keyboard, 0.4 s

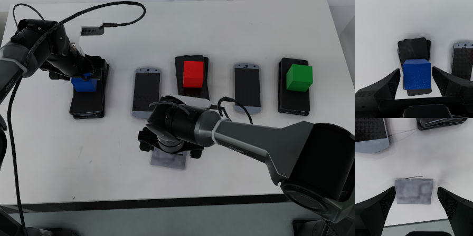R -8 702 224, 1 100 8, 99 0 -15, 93. L -230 651 396, 0 98 21, 100 -1 2, 73. Camera 728, 1 92 40, 100 -1 0

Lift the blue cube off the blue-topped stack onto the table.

R> d48 r21 w4 i7 q7 j1 L> d1 x17
